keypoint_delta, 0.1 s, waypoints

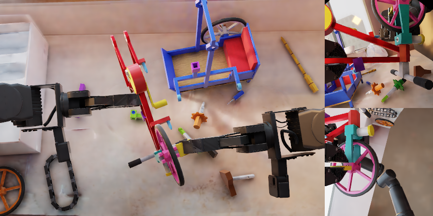R 8 677 151, -98 -15 -15, 18 -96 -23, 9. L -99 751 279, 98 17 12, -20 95 25, 12. Camera 909, -6 94 33, 100 6 0

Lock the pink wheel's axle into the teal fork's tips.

R499501497502489497499507501 L499501501504487496499511501
